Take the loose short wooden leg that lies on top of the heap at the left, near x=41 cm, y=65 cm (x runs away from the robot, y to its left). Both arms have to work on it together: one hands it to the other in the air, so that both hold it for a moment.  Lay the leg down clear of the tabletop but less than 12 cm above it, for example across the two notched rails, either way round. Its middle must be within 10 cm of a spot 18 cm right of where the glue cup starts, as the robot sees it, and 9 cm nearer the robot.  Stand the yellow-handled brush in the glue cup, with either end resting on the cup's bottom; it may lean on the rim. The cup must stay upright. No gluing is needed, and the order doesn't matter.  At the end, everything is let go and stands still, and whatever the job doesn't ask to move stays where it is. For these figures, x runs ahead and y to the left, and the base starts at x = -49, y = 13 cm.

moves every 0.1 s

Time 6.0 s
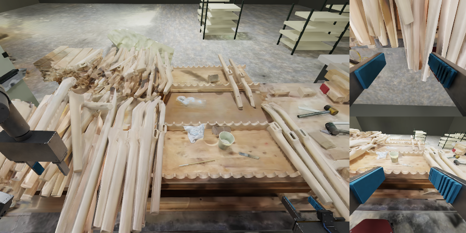C541 R596636307500535594600497501074e592603170 L400628323498600499600502499074e378597289 E500541

B517504500
B517504500
B518504500
B518504500
B518504500
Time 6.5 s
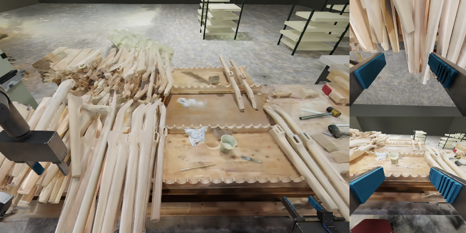C541 R596636307500535594600497501074e592603170 L400628323498600499600502499074e378597289 E500541

B518504500
B517505500
B517505500
B517504500
B518504500
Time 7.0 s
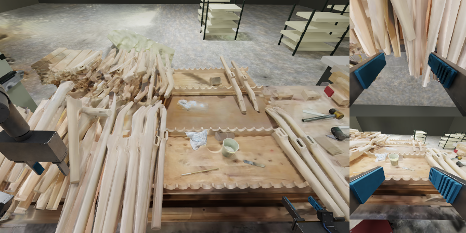C541 R596636307500535594600497501074e592603170 L400628323498600499600502499074e378597289 E500541

B518504500
B518504500
B518504500
B517504500
B517504500
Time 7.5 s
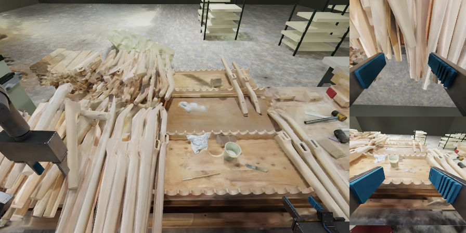C541 R596636307500535594600497501074e592603170 L400628323498600499600502499074e378597289 E500541

B517504500
B517504500
B518504500
B518504500
B518504500
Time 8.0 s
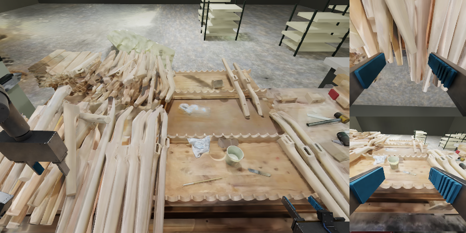C541 R596636307500535594600497501074e592603170 L400628323498600499600502499074e378597289 E500541

B518504500
B517504500
B517504500
B517504500
B517504500
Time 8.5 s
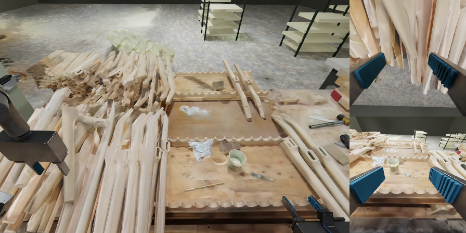C541 R596636307500535594600497501074e592603170 L400628323498600499600502499074e378597289 E500541

B518505500
B518505500
B518504500
B518504500
B517504500
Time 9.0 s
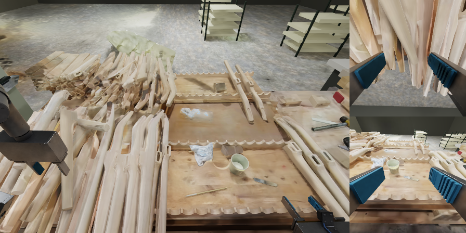C541 R596636307500535594600497501074e592603170 L400628323498600499600502499074e378597289 E500541

B517504500
B517504500
B517504500
B518504500
B513503500
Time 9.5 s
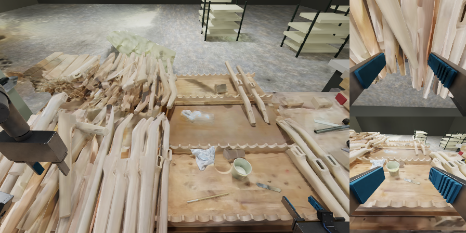C541 R596636307500535594600497501074e592603170 L400628323498600499600502499074e378597289 E500541

B508503500
hold
hold
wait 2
R496501502497504503500
R491503504494507505500
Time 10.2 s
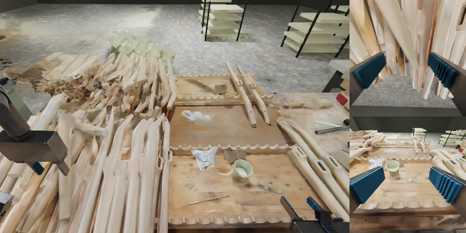C541 R595637307502538592600500498074e588605173 L400628323498600499600502499074e378597289 E500541

R485504506490512508494
R481505507487516511494e468529531
R478505509486518513493e464535546
R478505510485518512494
R476504511485519513493
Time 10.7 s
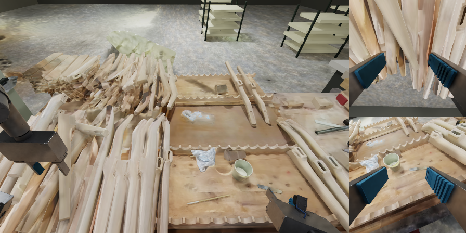C541 R585641311519563575592516464061e568619196 L400628323498600499600502499074e378597289 E500541

R475505510485519514495e482531583
R477503510486518513494e501528592
R478503511486518511495
R478504511485518512494
R476503511485518513495e503493579
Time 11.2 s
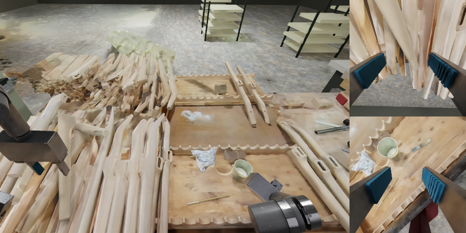C541 R571645315521587545566521428050e562627240 L400628323498600499600502499074e378597289 E500541

R476504510485518512494e505487569
R477504511485517512495
R471510512485517513495
R464515515485518513500
R462520515486515511500
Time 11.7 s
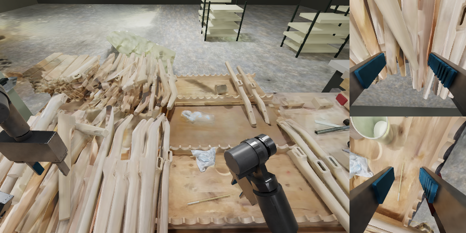C541 R556652321509599511532508406041e563619267 L400628323498600499600502499074e378597289 E500541

R462523515488513510500
R472517512492509507500
R481511508496505504500
R491506504498503501500
R498501501e504499504
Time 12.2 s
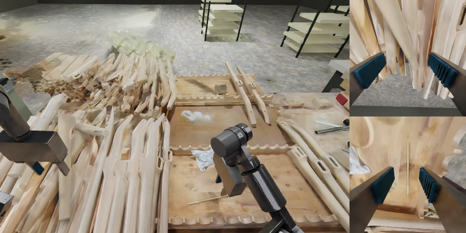C541 R544660326501600500520500402041e563614274 L400628323498600499600502499074e378597289 E500541

hold
hold
hold
hold
R500510499500499501493
R500520499500499501493
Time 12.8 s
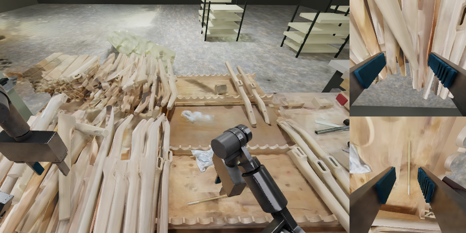C541 R544662326500600501520501402035e565615274 L400628323498600499600502499074e378597289 E500541

R501532498500499500488
R501540498500499500490e518511493
R500534498e519508497
R502527499
R501518500
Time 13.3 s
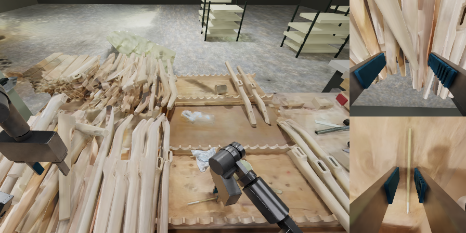C541 R544679326500600501521501402024e571619270 L400628323498600499600502499074e378597289 E500541

R500512500
R500506500500499500481e508500503
R500501499500499500481e508499504
R500500500500500500500 B500500500
R500500500500500500500
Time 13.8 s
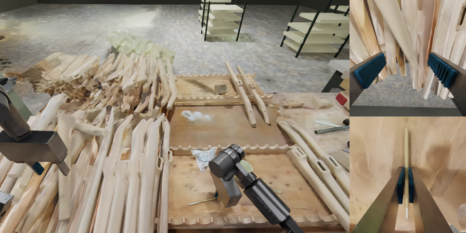C541 R545680325501600500522500402006e572620271 L400628323498600499600502499074e378597289 E500541

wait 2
R500500500500500500506
hold
R500488500
R500476500
R501460502501498499500
R503449504502497498500e504485521
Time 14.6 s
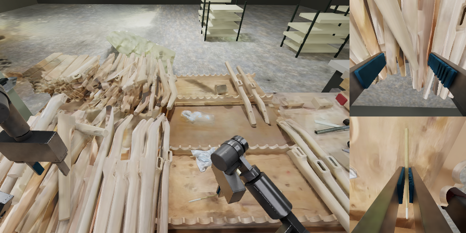C541 R545667325502600500524500403006e572617274 L400628323498600499600502499074e378597289 E500541

R510447512507491492500e508482524
R518448520512484486500
R520454524513482485500
R521459526514482485500
R524468529514482485500
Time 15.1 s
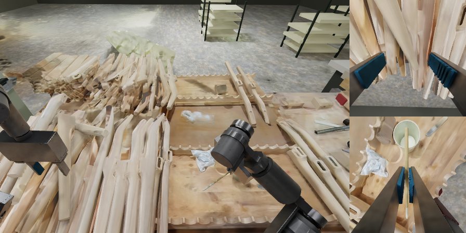C541 R555642337522594526554511416006e577609284 L400628323498600499600502499074e378597289 E500541

R527476532514481485500e529492512
R530483534514481484500e535496507
R531488535514482484500
R532490536513483485500
R531490536513482485500
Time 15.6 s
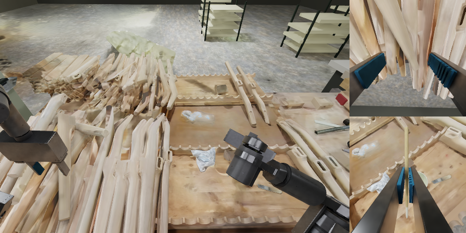C541 R570633356532574559583509445006e595607286 L400628323498600499600502499074e378597289 E500541

R529491533513483486500
R527492530512485487500
R520494521508489490500e526503488
R514496514505493494500e516504490
R506499507503497498500
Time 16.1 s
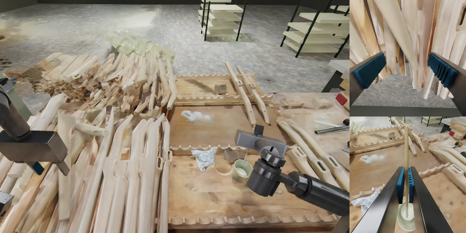C541 R581630368529557577594500465006e611608281 L400628323498600499600502499074e378597289 E500541

R502499501
hold
hold
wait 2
R499512499 L495494510501496500500
R498523498 L490488520502492499500
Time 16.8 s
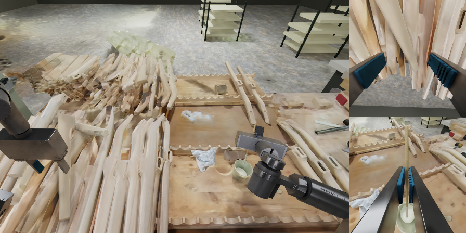C541 R581633368529557577594500465006e612609280 L399626326498600500600502503074e377595290 E500541

R498533495 L484481533503488499500e485470509
R498539494 L480475543504484499500e485461511
R498535493 L475479550505483499500
R498527493 L474485554505484499500
R499519496 L476498550503488499500
